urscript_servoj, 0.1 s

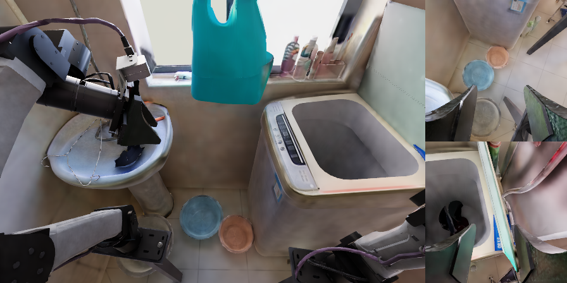R joints -61 78 102 -54 -46 -36, 254 -508 879, 92 -18 -35, -11 -97 21, 51. L joints 13 59 77 -89 54 65, 173 186 762, 36 -75 -56, -89 -46 4, 60. Camera -107 5 1034, 68 11 -73, 13 -99 -3
servoj([-1.0674, 1.3659, 1.7814, -0.9450, -0.8012, -0.6291]) # right
rq_move(107) # right
servoj([0.2267, 1.0366, 1.3484, -1.5543, 0.9449, 1.1283]) # left
rq_move(78) # left

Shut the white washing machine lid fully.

servoj([-0.9405, 1.2336, 1.7002, -1.0221, -0.6518, -0.7043]) # right
rq_move(108) # right
